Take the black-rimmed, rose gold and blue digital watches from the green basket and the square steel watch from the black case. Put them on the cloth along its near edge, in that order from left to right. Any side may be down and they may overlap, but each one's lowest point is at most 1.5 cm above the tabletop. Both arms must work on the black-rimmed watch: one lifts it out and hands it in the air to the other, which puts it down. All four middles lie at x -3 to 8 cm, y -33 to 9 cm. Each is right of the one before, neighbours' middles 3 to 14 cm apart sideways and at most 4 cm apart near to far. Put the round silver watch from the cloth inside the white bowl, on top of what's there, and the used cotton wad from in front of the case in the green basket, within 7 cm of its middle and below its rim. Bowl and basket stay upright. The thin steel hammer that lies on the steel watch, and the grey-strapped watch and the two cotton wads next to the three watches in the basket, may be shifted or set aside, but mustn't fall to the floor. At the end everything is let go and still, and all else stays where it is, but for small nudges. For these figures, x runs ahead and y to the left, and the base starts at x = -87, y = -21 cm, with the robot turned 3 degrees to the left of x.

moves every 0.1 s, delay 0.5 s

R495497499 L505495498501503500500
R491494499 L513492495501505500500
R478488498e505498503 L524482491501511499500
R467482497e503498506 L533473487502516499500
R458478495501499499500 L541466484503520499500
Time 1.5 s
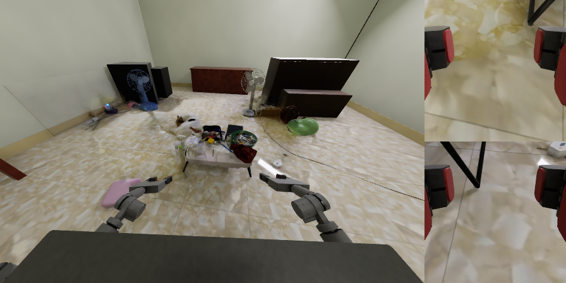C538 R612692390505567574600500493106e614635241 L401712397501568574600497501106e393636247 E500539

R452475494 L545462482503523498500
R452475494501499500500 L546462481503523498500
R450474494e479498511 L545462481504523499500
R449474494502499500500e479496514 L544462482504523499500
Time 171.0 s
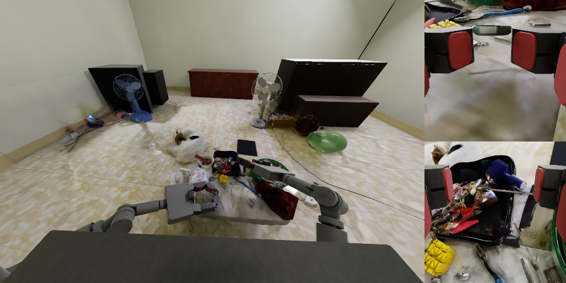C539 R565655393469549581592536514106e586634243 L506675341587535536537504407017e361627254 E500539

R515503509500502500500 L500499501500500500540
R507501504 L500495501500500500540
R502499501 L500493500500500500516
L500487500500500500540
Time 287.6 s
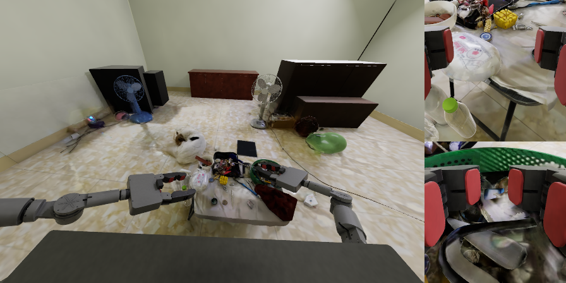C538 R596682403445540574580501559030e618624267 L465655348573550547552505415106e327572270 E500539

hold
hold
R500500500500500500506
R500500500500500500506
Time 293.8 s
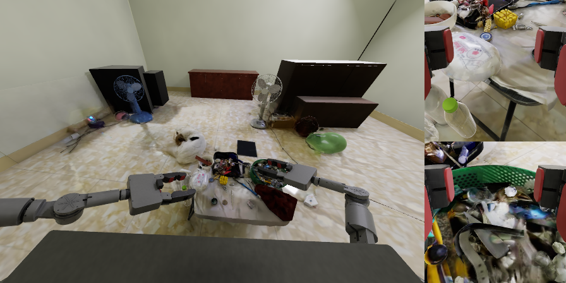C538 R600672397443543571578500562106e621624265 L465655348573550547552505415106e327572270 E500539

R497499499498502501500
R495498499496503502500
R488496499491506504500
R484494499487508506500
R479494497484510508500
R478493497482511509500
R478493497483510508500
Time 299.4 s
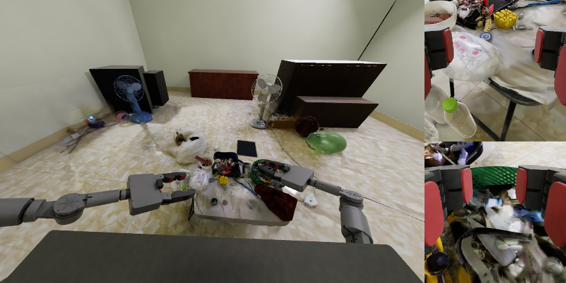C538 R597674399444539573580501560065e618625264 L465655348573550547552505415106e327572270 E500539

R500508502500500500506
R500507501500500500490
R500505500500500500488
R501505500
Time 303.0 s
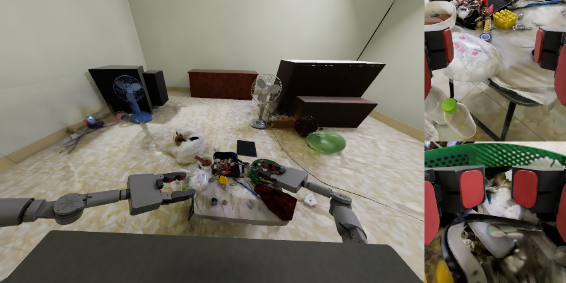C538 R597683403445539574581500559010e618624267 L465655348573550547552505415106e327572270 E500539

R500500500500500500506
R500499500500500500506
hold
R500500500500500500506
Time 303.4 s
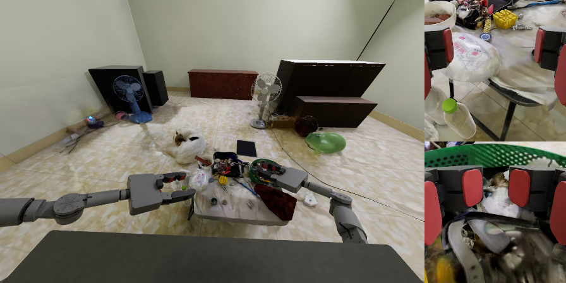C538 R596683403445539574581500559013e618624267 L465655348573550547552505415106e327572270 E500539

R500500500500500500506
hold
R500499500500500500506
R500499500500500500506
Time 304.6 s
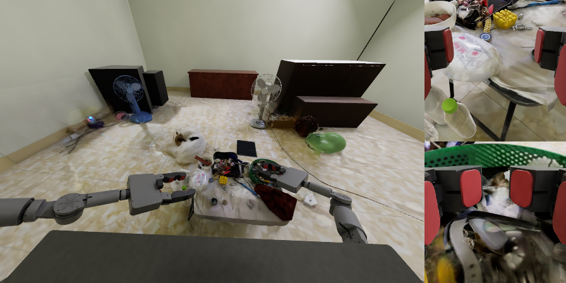C538 R596683403445539574581501559015e618624267 L465655348573550547552505415106e327572270 E500539

R500500500500500500506
R500499501500500500506
hold
R500500500500500500506
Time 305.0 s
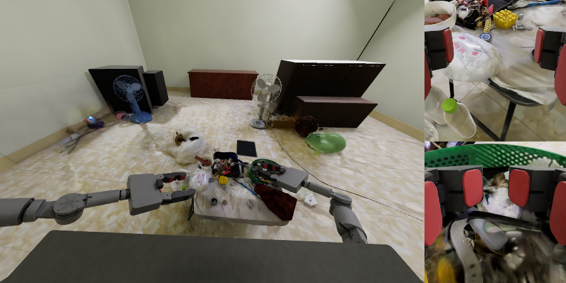C538 R596683403445539574581501559014e618624267 L465655348573550547552505415106e327572270 E500539

R500499500500500500506
hold
hold
R501498500500500500496
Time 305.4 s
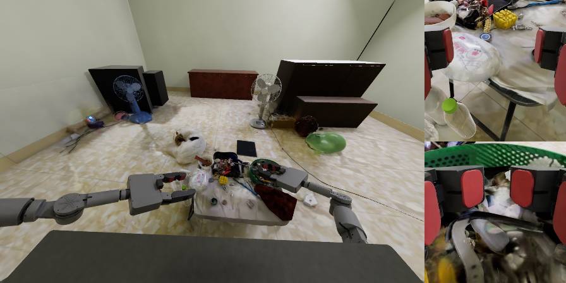C538 R596683403445539574581501559008e618624267 L465655348573550547552505415106e327572270 E500539

R500495500500500500491
R499493501500500500495
R499491502
R497489503
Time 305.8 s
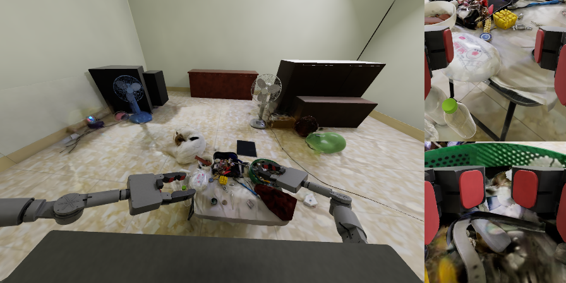C538 R596683403445539574581501559010e618624267 L465655348573550547552505415106e327572270 E500539

R496488504
R496491504
R497493503
R499496502
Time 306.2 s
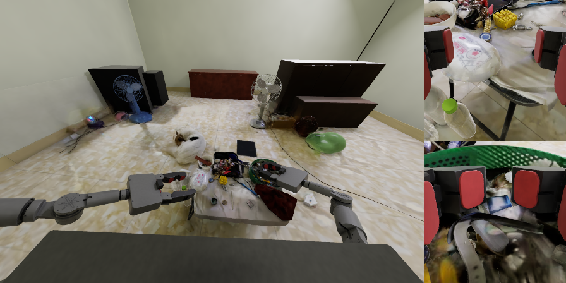C538 R596682403445539574581501559003e618624267 L465655348573550547552505415106e327572270 E500539

R499498501
hold
hold
hold
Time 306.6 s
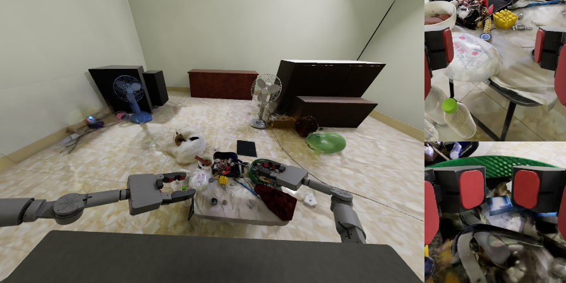C538 R595679404445540574580501559003e617624267 L465655348573550547552505415106e327572270 E500539

hold
R500494499
R499489499
R497481496
R495474494
R489477486
R484483480499501499497
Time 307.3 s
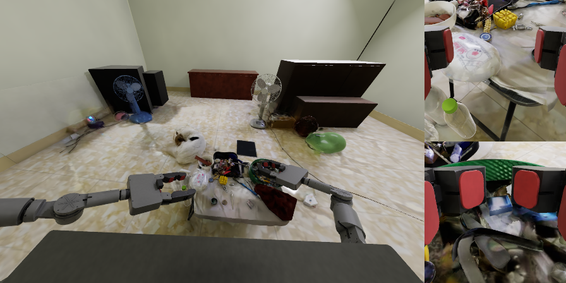C538 R595678404445540574580501559003e617624267 L465655348573550547552505415106e327572270 E500539

R478492471
R472500464498500499497
R469503461497500499497
R470502462497501498497e469508465
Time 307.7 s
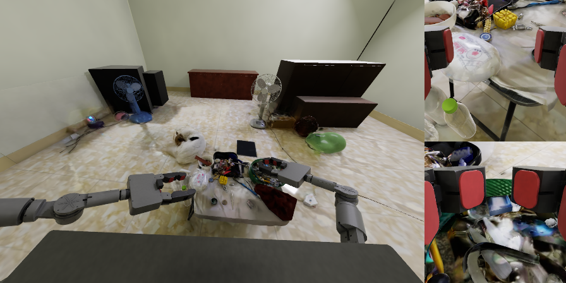C538 R593668403445539574581500559003e614626264 L465655348573550547552505415106e327572270 E500539

R470502461498501498497e467506465
R470503461498501499497
R470503462498501499497
R470504463498501499497
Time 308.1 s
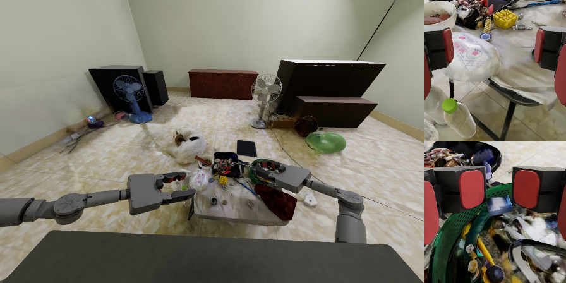C538 R583666390447542574581500558003e605631253 L465655348573550547552505415106e327572270 E500539

R471506463497501499497
R473509464497501499497
R475512467498500499497
R477513469498500499497e489490461
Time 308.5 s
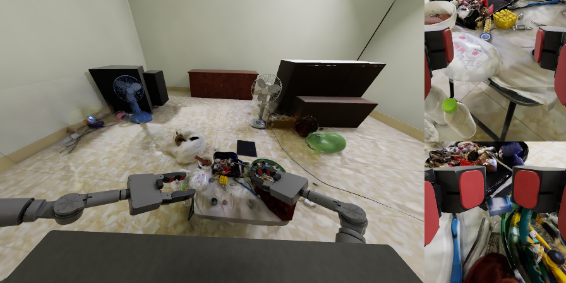C538 R570666375449545573582500557003e592633238 L465655348573550547552505415106e327572270 E500539

R477514471498501498497e494488459
R478516471498501498497
R479517472498501499497
R480517474498501499497
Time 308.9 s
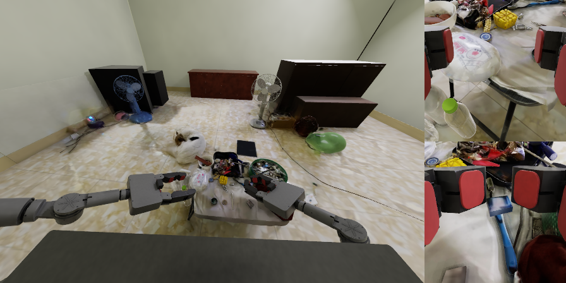C538 R555673360450548572582501557003e579636222 L462660347572550547552505415106e324577269 E500539

R487517482e510492474
R491517487e521498479
R496515492
R497511496
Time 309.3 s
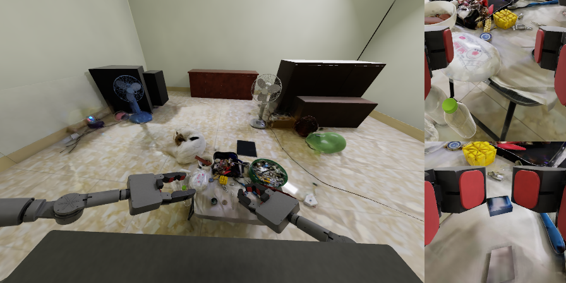C538 R545680348452551571583500556003e574631206 L462660347572550547552505415106e324577269 E500539

R499504499500500500539
R500497499499500500539e514503497
R500492500499500500526e515503497
R501489500500500499505
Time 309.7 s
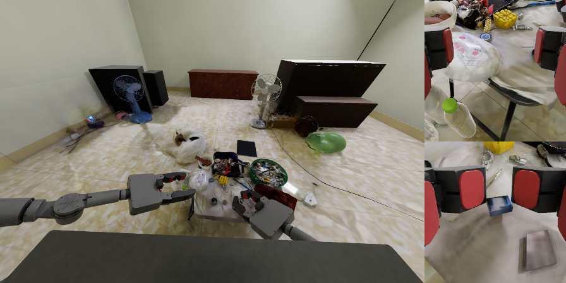C538 R542682342453553571584500555003e577622197 L465655348573550547552505415106e327572270 E500539

R500486500500500500540
R500484500500500500540
R500490500500500500529e506500498
R500497500500500500521e507500498
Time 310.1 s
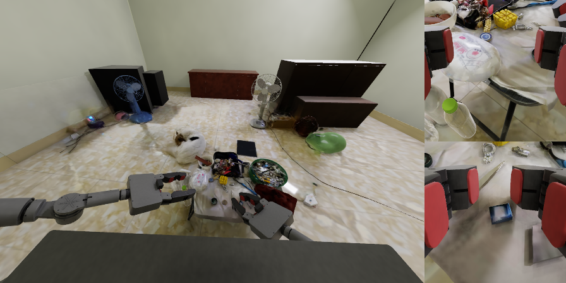C538 R541684340453553570584501555050e579622195 L465655348573550547552505415106e327572270 E500539

R501500500500500500508
hold
hold
hold
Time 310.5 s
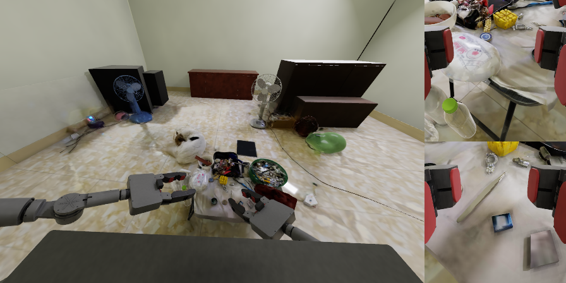C538 R541678340453553570583501555095e581623195 L465655348573550547552505415106e327572270 E500539

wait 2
R495500505501500500500
R491500510502501501500
R484500521504501503500
R475500529505501504500e497507514
R472499534506502504500
R472499534506502504500
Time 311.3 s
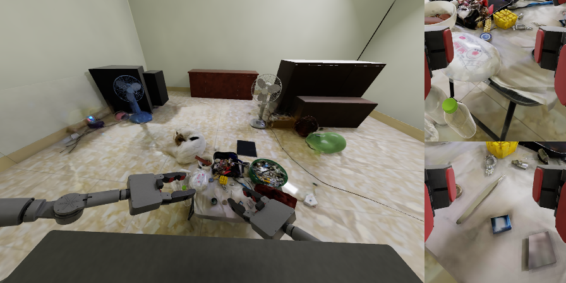C538 R541678341453553570584501555106e582623195 L465655348573550547552505415106e327572270 E500539

R479498525504502503500
R487498517503501502500
R494499507e510505505
R499499502e510503501
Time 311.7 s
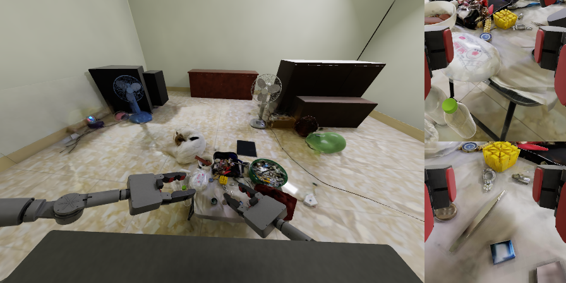C538 R534679350453547574585501553106e580625200 L465655348573550547552505415106e327572270 E500539

hold
hold
hold
R499501502500500500460
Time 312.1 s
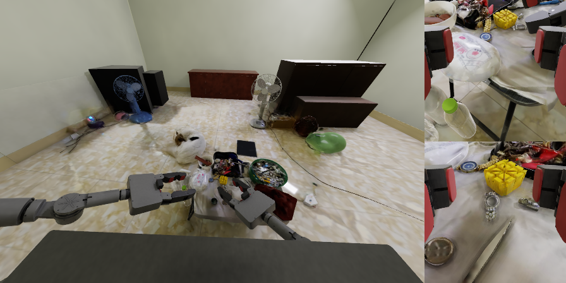C538 R526679359452541577585501552106e578627205 L465655348573550547552505415106e327572270 E500539

R497503503500500500460
R497505505501500500496
R497508505e510504505
R496508505e510504505
R497509505501500501500
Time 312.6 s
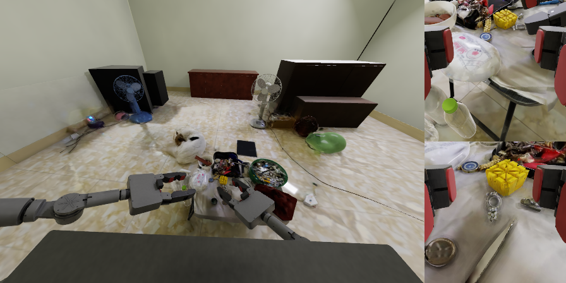C538 R526679360452541578585501552080e580628205 L465655348573550547552505415106e327572270 E500539

R498508503501500501510
R498507502500500501495
R499507502
R500505501500500500496
